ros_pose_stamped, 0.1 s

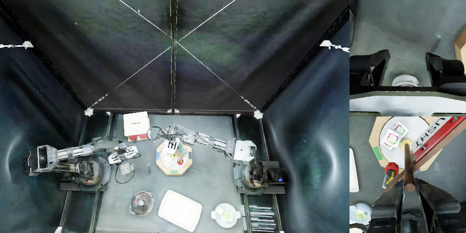R 114 -12 246, 1 0 -100, 98 -22 1, 15. L 55 245 155, -15 -8 -99, 40 -92 1, 57. Camera -206 -10 1247, 44 0 -90, 2 -100 1
right_pose: {position: {x: 0.1145, y: -0.0116, z: 0.2457}, orientation: {x: 0.781, y: 0.624, z: 0.002, w: 0.003}}
right_gripper: {position: 0.0149}
left_pose: {position: {x: 0.0548, y: 0.2452, z: 0.1548}, orientation: {x: 0.976, y: 0.201, z: -0.080, w: 0.023}}
left_gripper: {position: 0.0568}

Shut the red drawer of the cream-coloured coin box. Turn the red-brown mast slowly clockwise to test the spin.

right_pose: {position: {x: 0.1156, y: -0.0117, z: 0.2439}, orientation: {x: 0.839, y: 0.545, z: 0.001, w: -0.003}}
right_gripper: {position: 0.0000}
left_pose: {position: {x: 0.0543, y: 0.2460, z: 0.1495}, orientation: {x: 0.974, y: 0.207, z: -0.087, w: 0.012}}
left_gripper: {position: 0.0566}
